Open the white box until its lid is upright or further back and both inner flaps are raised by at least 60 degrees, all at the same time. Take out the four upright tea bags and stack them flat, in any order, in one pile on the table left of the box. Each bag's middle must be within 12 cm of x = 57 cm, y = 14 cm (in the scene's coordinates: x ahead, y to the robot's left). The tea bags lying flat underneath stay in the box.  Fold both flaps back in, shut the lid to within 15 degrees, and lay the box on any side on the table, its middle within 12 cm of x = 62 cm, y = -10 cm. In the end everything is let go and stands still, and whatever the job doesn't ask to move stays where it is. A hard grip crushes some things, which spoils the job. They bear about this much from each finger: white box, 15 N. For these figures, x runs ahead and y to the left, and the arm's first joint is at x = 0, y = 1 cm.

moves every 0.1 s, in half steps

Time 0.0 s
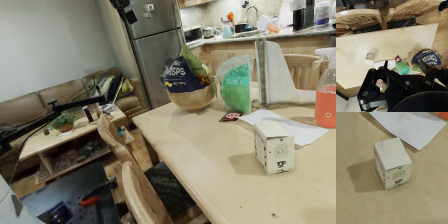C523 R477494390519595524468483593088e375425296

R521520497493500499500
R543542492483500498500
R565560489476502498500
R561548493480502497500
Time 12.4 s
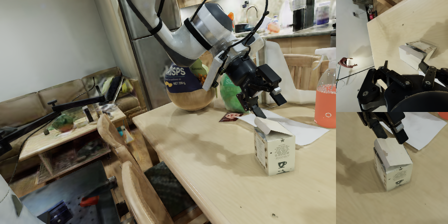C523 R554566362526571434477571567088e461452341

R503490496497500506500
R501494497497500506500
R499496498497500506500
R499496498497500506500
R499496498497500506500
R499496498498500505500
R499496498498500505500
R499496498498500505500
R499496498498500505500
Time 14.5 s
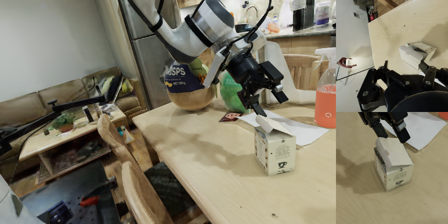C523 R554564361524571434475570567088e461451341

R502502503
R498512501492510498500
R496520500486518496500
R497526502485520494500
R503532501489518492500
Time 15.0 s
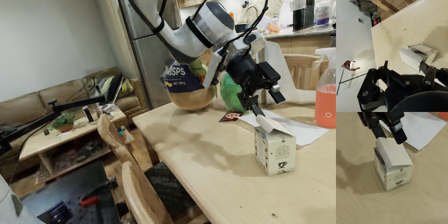C523 R552565360520567429479574564088e461454343

R506530494492516493500
R508524491494512494500
R511516487497508495500
R510512485499506494500
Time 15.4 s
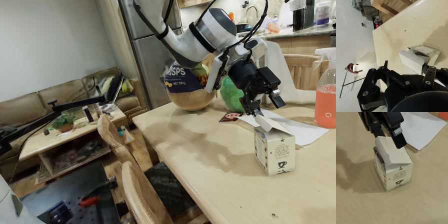C523 R552567358517565426482576562088e463457345

R508508489499504494500
R506508494499504494500
R505510497500504496500
R503510498500504496500
R503510498
R503510498
R504510500
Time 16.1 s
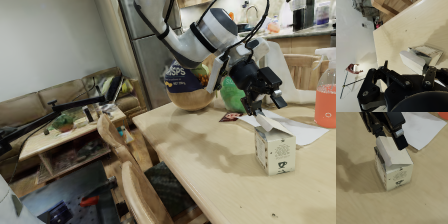C523 R552567358517565426483576562088e463457345

R504510500
R504508500
R504508500
R504508500
R504508500
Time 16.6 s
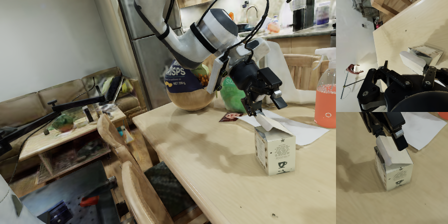C523 R552567357517564425484576562088e463458345

R504508500
R504506500
R505504502
R504502503
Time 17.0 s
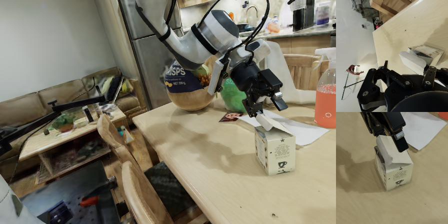C523 R552568357517564425485577563088e464458345

hold
hold
hold
R500494500499504498500
R499488498499510498500
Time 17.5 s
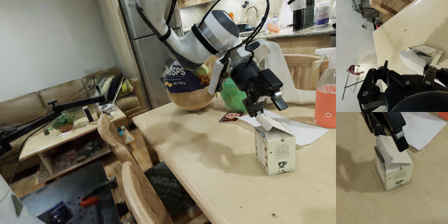C523 R553568357516564425486577563088e464459346

R499482498500516500500
R502480499500520500500
R505478502500522500500
R508480502502522499500
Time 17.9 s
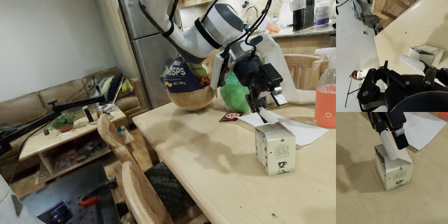C523 R552564357509564424492577564088e464460346

R514482504504520500500
R520484503507518501500
R523488501510512501500
R529490498513508502500
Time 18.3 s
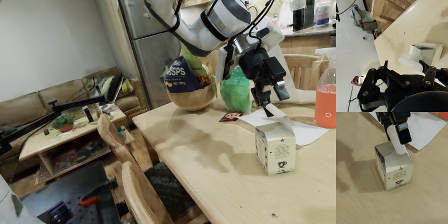C523 R555562357504566425499575566088e466463346

R530496497515504503500
R533500493519502505500
R534508495524500505500
R537516497525498504500
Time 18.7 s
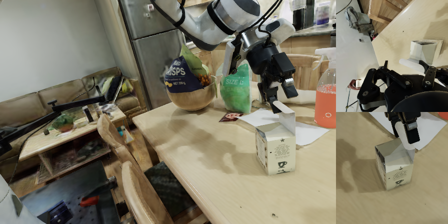C523 R558561356501571430501570571088e467463344

R537522500527496503500
R533526502527494503500
R525520504523494503500
R521520504520494503500
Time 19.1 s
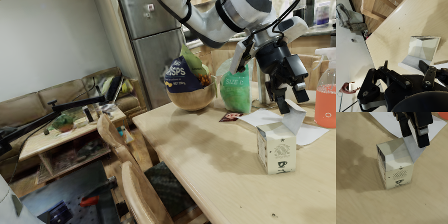C523 R562563355500577436501564577088e469463341

R517520506519496501500
R516522507517496502500
R515522506517494502500
R516524505518494504500
